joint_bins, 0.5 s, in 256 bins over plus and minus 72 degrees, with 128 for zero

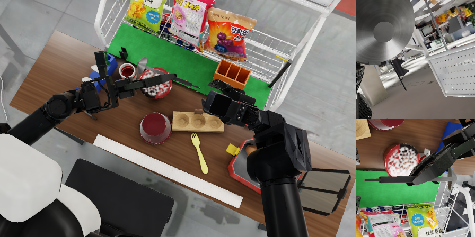R joints 48 -101 -47 -109 -40 5 49, 483 -244 333, 31 62 -72, 92 -1 39, 39. L joints -13 13 -29 -100 85 23 -4, 505 -122 286, 58 -81 10, -37 -16 91, 14. Camera 175 -279 1249, 22 9 -97, 39 -92 0

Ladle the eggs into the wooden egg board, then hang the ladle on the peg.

128 128 128 128 128 128 128 111 121 126 116 141 135 119 112 0
